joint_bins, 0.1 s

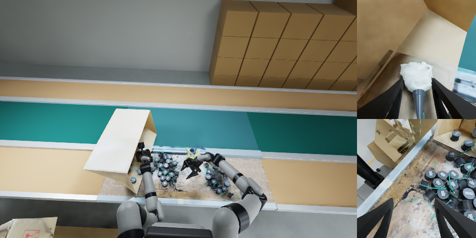R joints -43 40 -55 -83 17 -17 -80, 399 -36 146, -43 65 -63, 83 55 0, 61. L joints 6 -16 15 -102 -16 36 -1, 594 275 74, 82 27 -50, 31 -95 1, 43. Camera -71 9 1165, 68 1 -74, 4 -100 2

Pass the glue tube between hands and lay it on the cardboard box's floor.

128 128 128 128 128 128 128 171 128 128 128 128 128 128 128 105
